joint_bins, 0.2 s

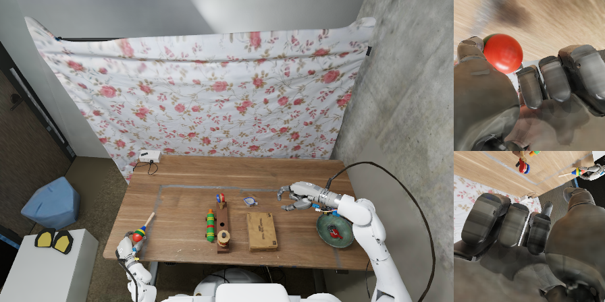R joints -62 -62 38 -134 27 -11 57, 386 -161 470, -9 58 -81, -97 -23 -6, 24, tips -56 -145 233, -53 -176 233, -29 -144 135, -8 -146 131, 11 -151 124. L joints 92 15 -22 -117 29 26 8, 411 528 63, 58 -12 -81, 27 96 5, 54, tips -74 135 225, -75 202 225, -32 151 125, -12 153 123, 9 160 116. Camera -103 62 1332, 67 0 -75, 0 -100 0

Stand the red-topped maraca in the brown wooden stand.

128 128 128 128 128 128 128 67 128 128 128 128 128 128 128 128 128 128 128 128 128 128 128 138 139 133 117 141 123 126 31 128 128 128 128 128 128 128 128 128 128 128 128 128 128 128
